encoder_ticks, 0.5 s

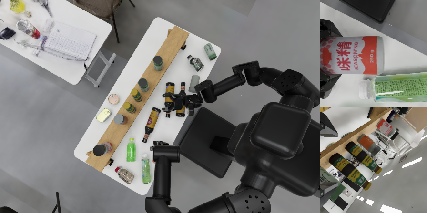R joints -19 -30 62 -97 10 1 -28, 464 34 190, 82 57 10, 37 -66 65, 87. L joints -71 57 -103 -113 -107 -68 -18, 346 289 43, 17 11 -98, 85 48 20, 62. Camera 397 176 1124, 7 -12 -99, -86 -51 0
1833,1701,2758,945,2157,2057,1730,87,1241,2692,871,762,833,1276,1841,62

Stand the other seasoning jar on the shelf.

1833,1701,2758,945,2157,2057,1730,87,1195,2721,901,709,887,1225,1826,41
